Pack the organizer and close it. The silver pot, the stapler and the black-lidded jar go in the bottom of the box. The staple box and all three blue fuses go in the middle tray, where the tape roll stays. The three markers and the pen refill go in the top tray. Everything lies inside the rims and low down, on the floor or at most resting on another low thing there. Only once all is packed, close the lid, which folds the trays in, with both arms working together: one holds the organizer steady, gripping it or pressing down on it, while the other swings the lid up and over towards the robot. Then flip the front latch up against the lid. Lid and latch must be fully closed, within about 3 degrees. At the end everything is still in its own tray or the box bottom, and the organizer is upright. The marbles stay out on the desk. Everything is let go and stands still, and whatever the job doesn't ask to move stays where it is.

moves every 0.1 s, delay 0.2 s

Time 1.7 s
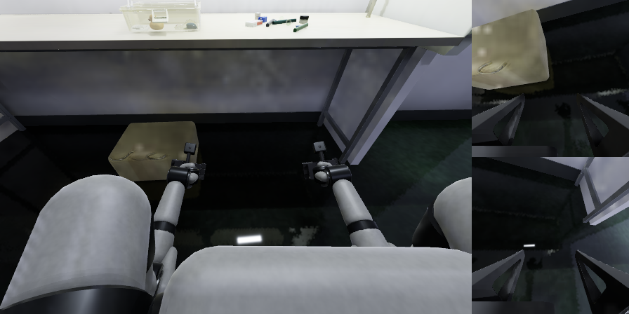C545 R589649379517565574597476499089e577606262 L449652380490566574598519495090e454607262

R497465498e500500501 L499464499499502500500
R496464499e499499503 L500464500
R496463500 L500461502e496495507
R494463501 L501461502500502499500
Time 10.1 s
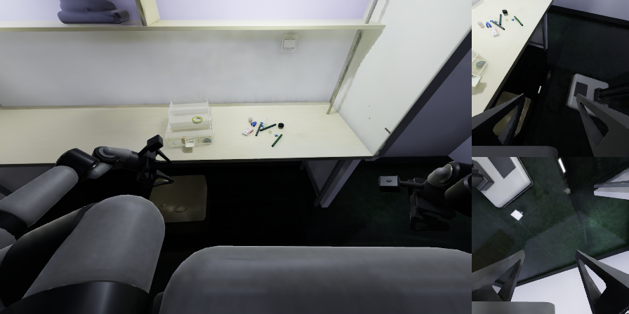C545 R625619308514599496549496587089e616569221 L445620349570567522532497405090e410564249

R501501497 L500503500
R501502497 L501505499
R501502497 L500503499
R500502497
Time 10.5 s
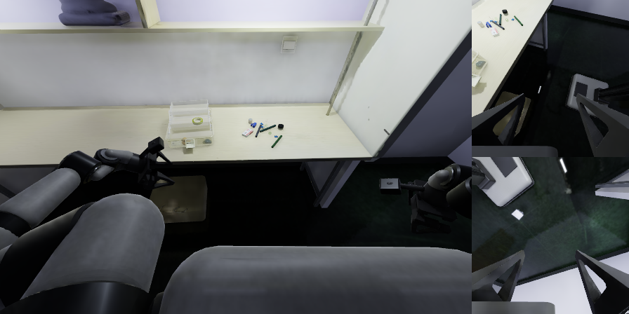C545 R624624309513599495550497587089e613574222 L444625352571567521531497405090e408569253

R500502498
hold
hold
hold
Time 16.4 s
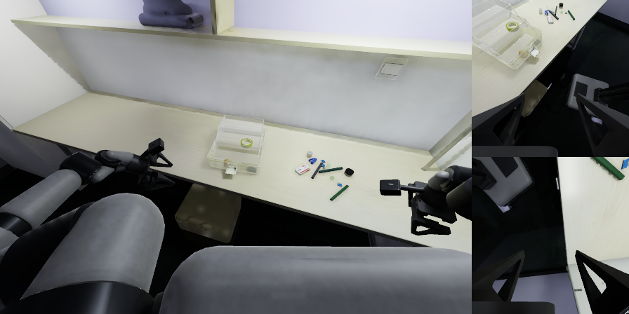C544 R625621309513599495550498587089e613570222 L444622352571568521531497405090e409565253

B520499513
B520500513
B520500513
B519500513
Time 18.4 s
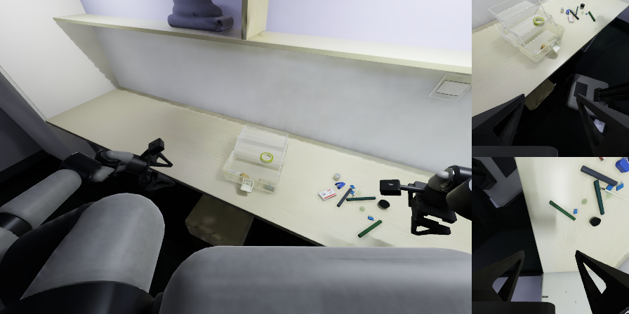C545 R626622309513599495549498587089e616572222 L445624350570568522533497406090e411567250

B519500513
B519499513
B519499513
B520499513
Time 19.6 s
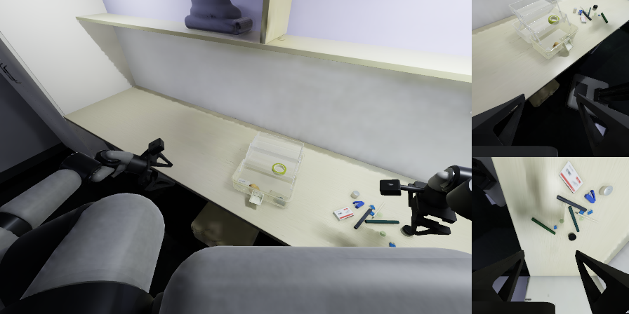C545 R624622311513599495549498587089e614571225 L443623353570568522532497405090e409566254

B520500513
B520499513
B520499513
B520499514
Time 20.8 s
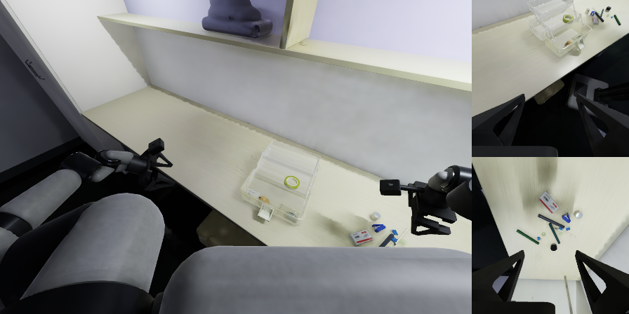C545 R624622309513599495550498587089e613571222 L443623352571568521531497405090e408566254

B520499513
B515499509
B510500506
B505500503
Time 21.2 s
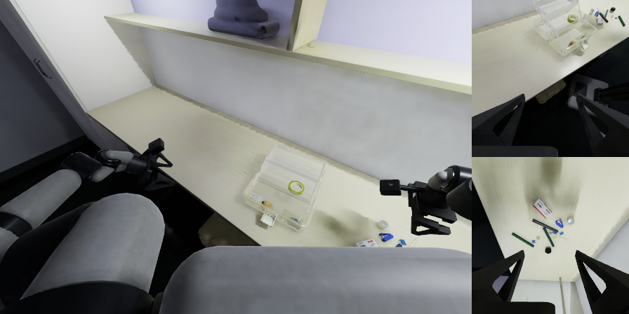C545 R627621312513599495549498587089e617571225 L446623354570568522532497405090e412566254

hold
hold
hold
R501505497500494501460
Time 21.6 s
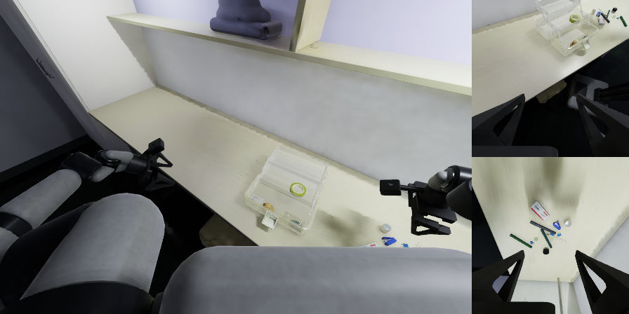C545 R627621309513599495550498587089e616571222 L446623351570568522532497405090e411566252

R501512494499488502460
R502518490499485503460
R504520489500483503477
R504521489500482504493
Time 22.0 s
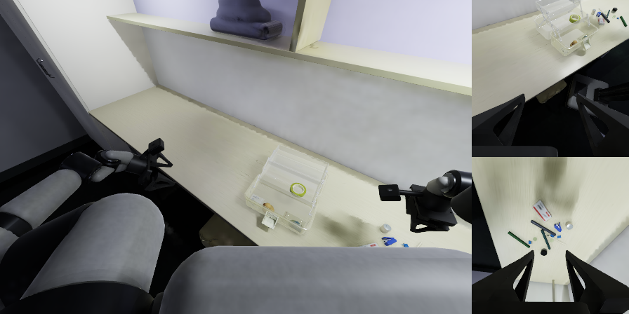C545 R627625307512599495538501592047e614573219 L446623351570568522532497405090e411566252

R504521489500482504500
R503520490500482503500
R503520489501482503500
R503521489501482503500e490510495
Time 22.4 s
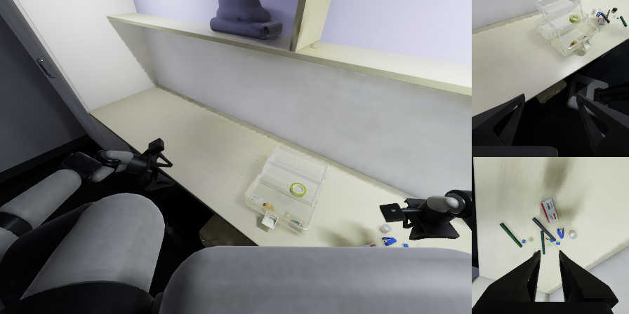C545 R628633303508600496511503599031e609578214 L446623351570568522532497405090e411566252

R503521489500482503500
R502521491501482503500
R503519492501481502500e497506502
R503519490501481502500e496508504
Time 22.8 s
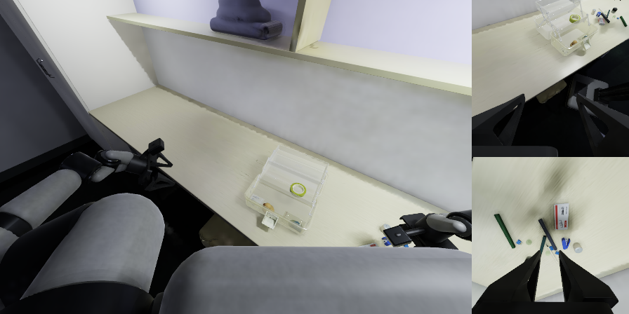C545 R629643297504600497484503599031e606581212 L446623351570568522532497405090e411566252

R501520491501481504500
R503518494502485502500
R503515496501488501500e496509507
R500513497501490501500e492514507
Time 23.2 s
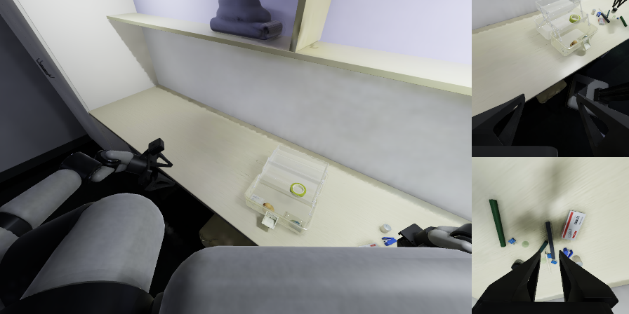C545 R630652293501600499458502591031e606583213 L446623351570568522532497405090e411566252

R501507501502495501500
R500506501
R500506502e490512506
R500507501e487515507
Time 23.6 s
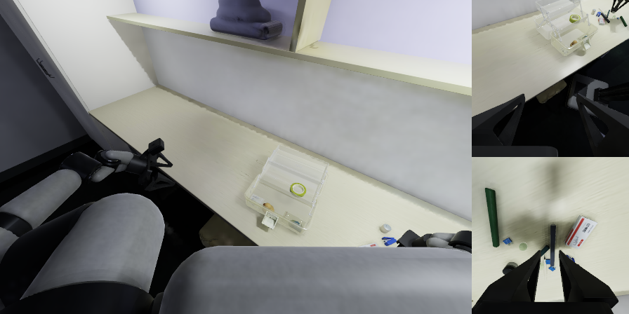C545 R630657291501600500448501585031e604586215 L446623351570568522532497405090e411566252

R500506501
R501506501
R500506501
R499503501e493507504
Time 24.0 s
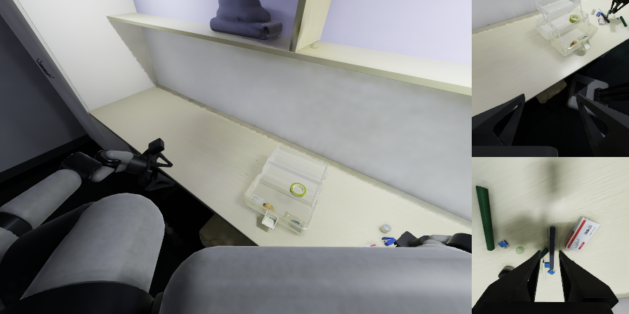C545 R631660291500600500448500585031e601590217 L446623351570568522532497405090e411566252

Re494506503
hold
hold
hold
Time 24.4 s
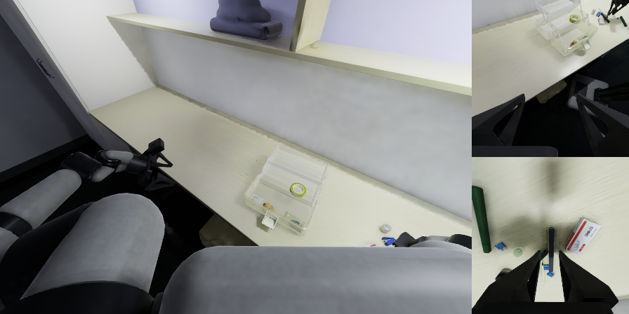C545 R630661292499600501448499585031e600592218 L446623351570568522532497405090e411566252

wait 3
R501507502
R501513504
R498511504
R498507504e493508506
R498508503e491509507
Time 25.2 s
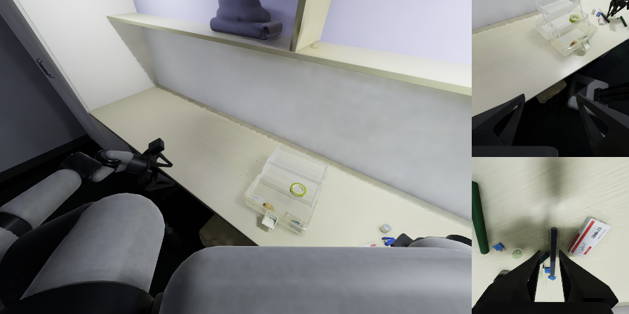C545 R631665292501600499447502585031e600593220 L446623351570568522532497405090e411566252

R497509502
R497508502
R498504503
R497504503
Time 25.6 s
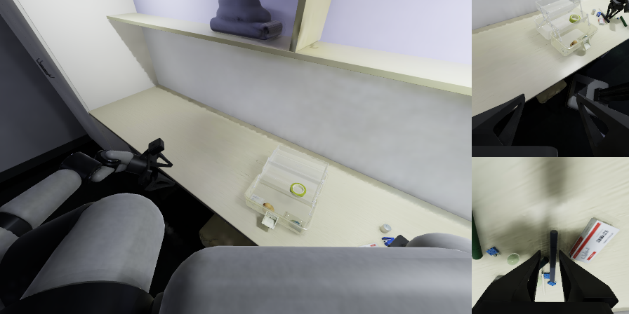C545 R632669292501600499448502585031e598595222 L446623351570568522532497405090e411566252

R498505502
R497506502e494505505
R497504502e493505505
R497504501
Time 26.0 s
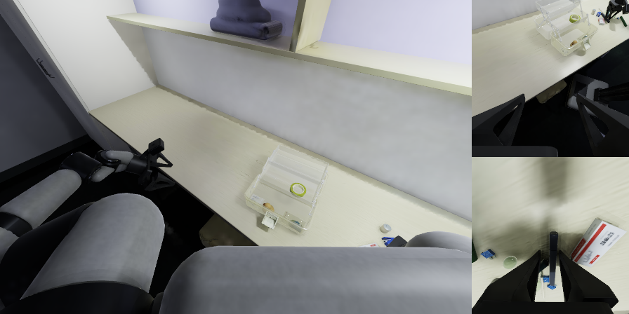C545 R632670292501600499447501585031e597595222 L446623351570568522532497405090e411566252

R497504500
R497504500
R497504500
R497504500
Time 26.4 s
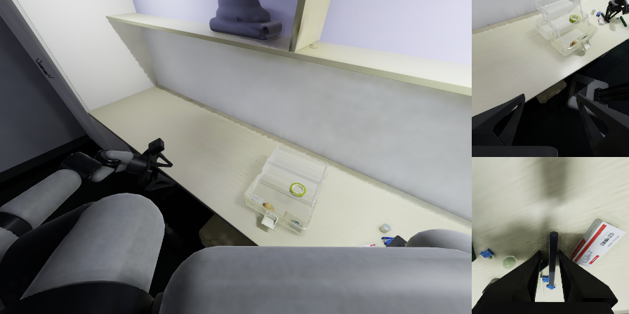C545 R632670292501600500446501584031e596597223 L446623351570568522532497405090e411566252

R497504500
R497504500
R497504500
R497504500
R497504500
R498504500500502501475
R497504500500502501475
R497503498499502501487
R497502499500501501494
R496502499500501501494
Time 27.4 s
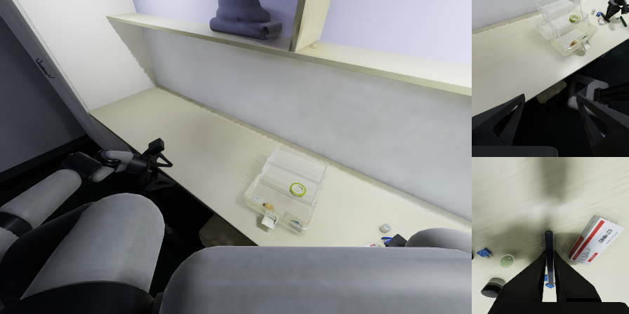C545 R632670294502600500447501585013e596597224 L446623351570568522532497405090e411566252

R496502499500500501494
R496494499
R497487498
R498481498
R501478500
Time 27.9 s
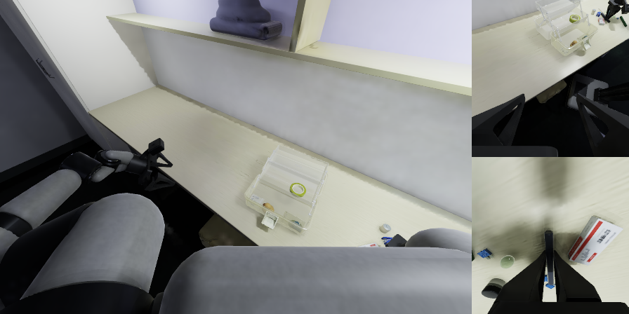C545 R631670293500600500448500585013e596597224 L446623351570568522532497405090e411566252

R500477502
R499478502
R499486502
R500493501
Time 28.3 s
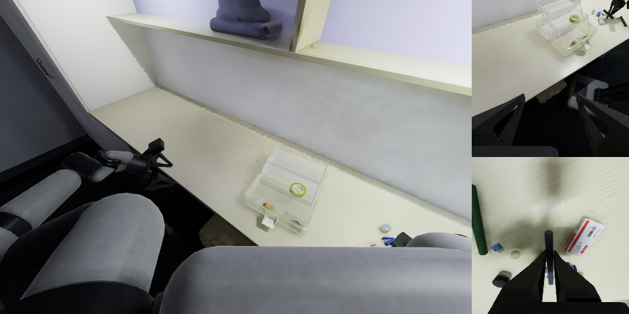C545 R630663292499600500448500586013e597596221 L446623351570568522532497405090e411566252

R499497501
R499497501
R500496502
R500496502
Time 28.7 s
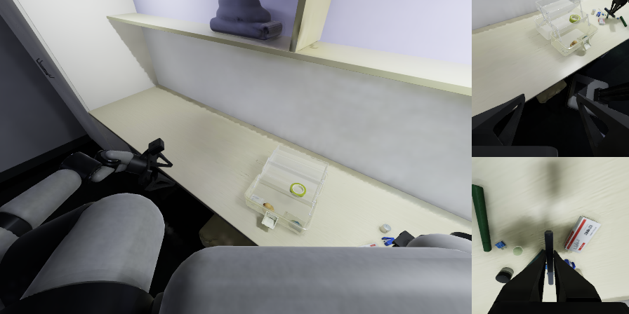C545 R630661292499600500448500585013e597595220 L446623351570568522532497405090e411566252

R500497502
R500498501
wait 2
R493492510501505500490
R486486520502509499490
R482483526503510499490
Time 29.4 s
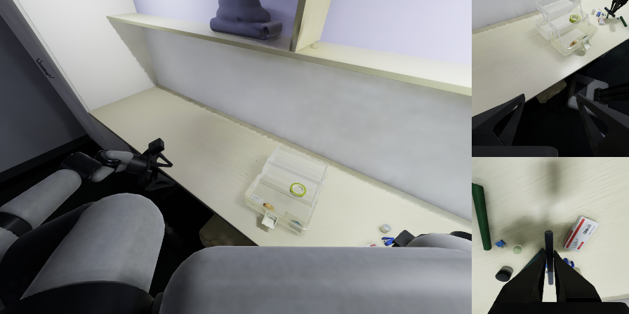C545 R630660293500600500449500586013e597595220 L446623351570568522532497405090e411566252

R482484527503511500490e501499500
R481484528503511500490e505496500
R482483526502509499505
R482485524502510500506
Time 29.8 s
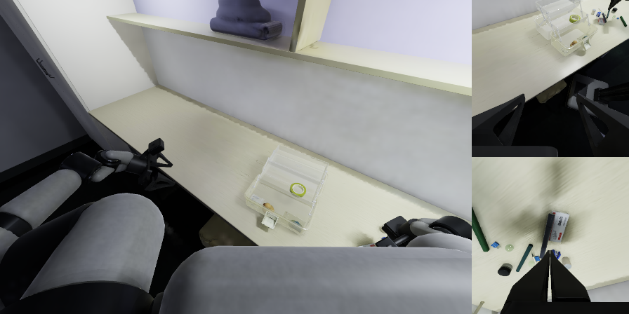C545 R625653303503600503464498593000e595597220 L446623351570568522532497405090e411566252

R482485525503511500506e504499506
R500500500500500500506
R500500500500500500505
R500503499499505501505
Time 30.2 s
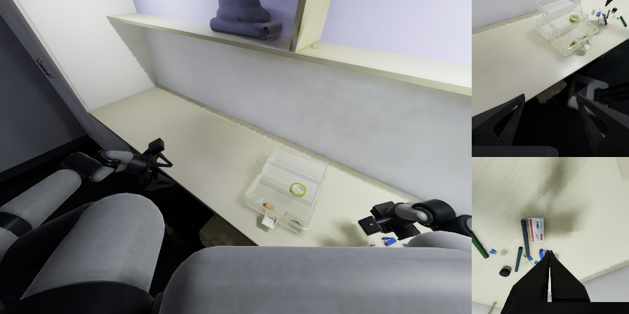C545 R618647312503600505475496597001e596597222 L446623351570568522532497405090e411566252

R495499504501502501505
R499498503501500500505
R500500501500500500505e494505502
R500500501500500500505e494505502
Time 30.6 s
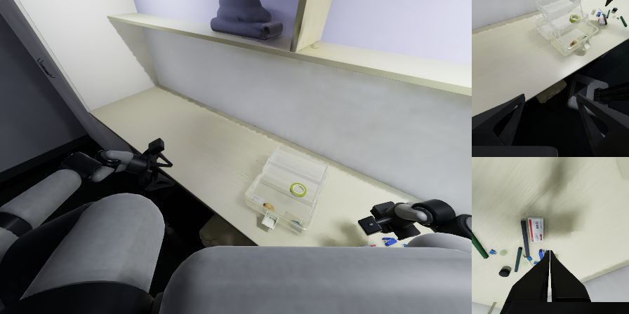C545 R618648311503600505478496597001e597596221 L446623351570568522532497405090e411566252

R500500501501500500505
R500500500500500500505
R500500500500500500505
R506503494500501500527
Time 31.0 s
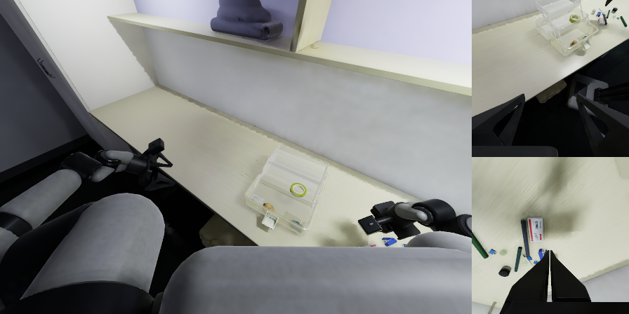C545 R618648312503600505478496597001e596596222 L446623351570568522532497405090e411566252

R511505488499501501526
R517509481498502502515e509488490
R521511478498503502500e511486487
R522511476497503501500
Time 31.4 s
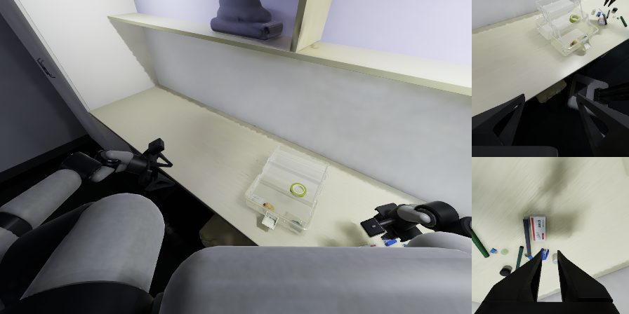C545 R620649309502600505478496597026e596596221 L446623351570568522532497405090e411566252

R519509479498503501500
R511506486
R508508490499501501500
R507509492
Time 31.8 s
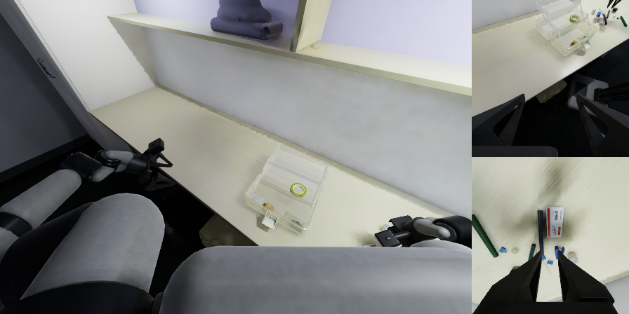C545 R628653301501600501482499598027e598593217 L446623351570568522532497405090e411566252

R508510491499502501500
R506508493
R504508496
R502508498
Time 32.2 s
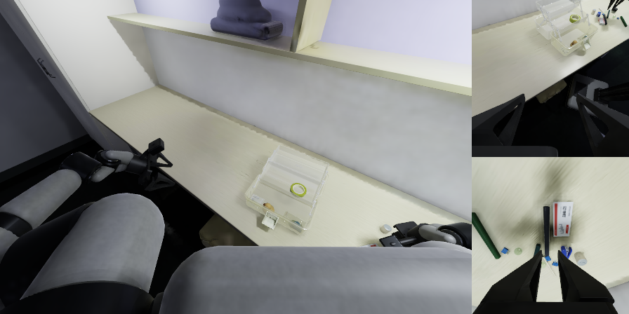C545 R631656298500600501484499599027e598593217 L446623351570568522532497405090e411566252

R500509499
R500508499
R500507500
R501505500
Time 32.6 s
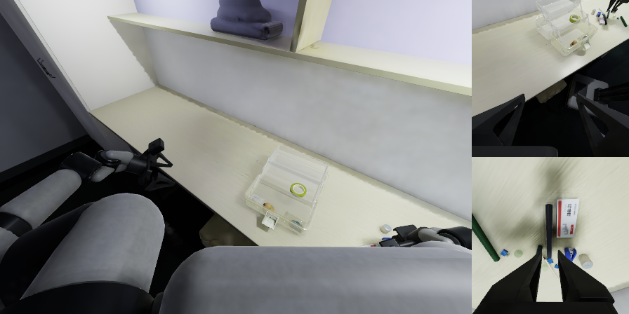C545 R632659297500600500484500599027e598593217 L446623351570568522532497405090e411566252

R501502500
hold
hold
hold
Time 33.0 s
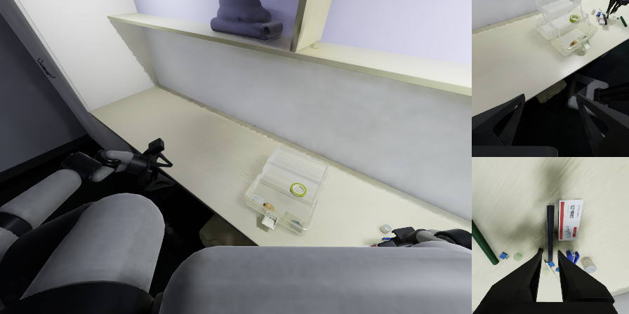C545 R632661297500600500484500599027e598593217 L446623351570568522532497405090e411566252

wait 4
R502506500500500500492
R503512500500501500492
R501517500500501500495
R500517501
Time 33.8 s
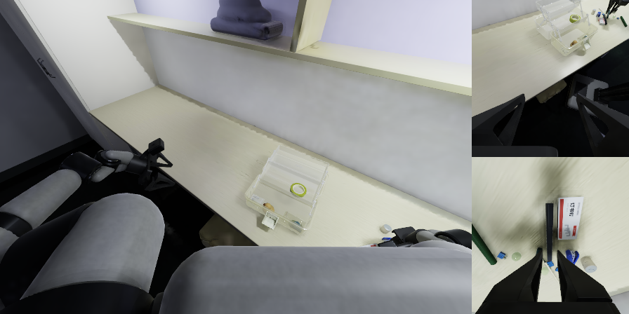C545 R633662297500600500484500599022e598593218 L446623351570568522532497405090e411566252

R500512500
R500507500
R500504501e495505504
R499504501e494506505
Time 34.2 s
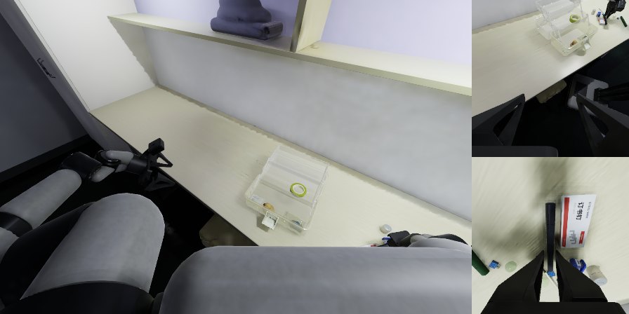C545 R633669297500600500485500599019e598594219 L446623351570568522532497405090e411566252

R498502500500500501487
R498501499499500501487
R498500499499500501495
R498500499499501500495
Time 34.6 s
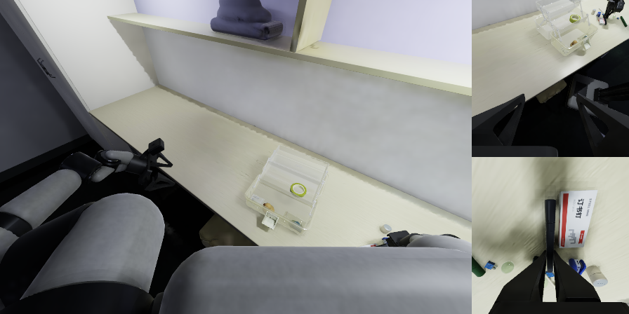C545 R633669297501600501484499599012e597595220 L446623351570568522532497405090e411566252

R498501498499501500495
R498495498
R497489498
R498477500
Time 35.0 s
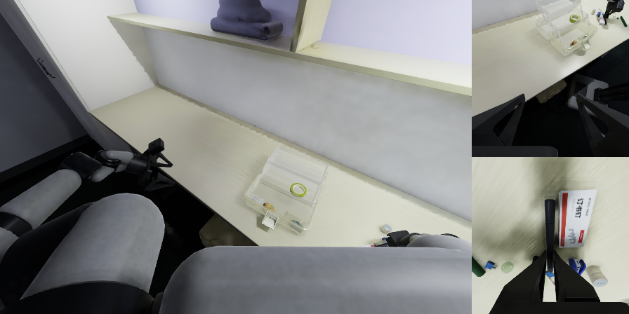C545 R633669297501600500484500599011e597595220 L446623351570568522532497405090e411566252

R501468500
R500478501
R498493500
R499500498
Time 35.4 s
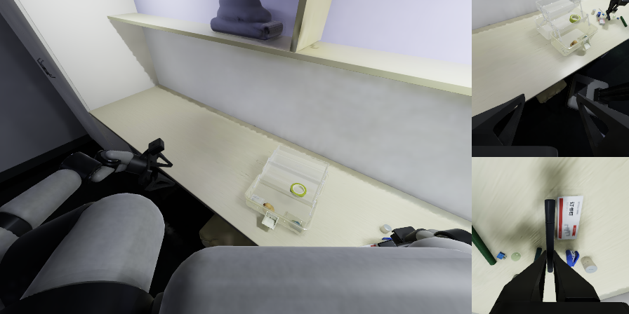C545 R633661298501600501485499599011e597594218 L446623351570568522532497405090e411566252

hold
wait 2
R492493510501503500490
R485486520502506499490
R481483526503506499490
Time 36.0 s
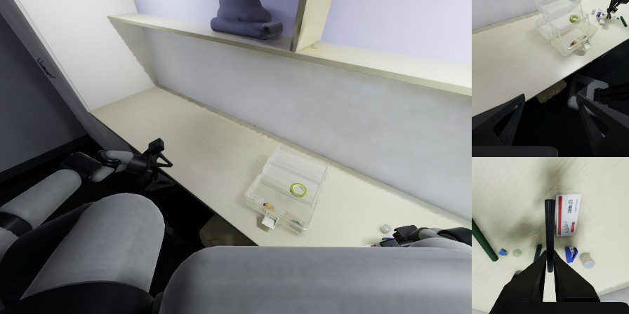C545 R633659297501600500486500599011e596595218 L446623351570568522532497405090e411566252

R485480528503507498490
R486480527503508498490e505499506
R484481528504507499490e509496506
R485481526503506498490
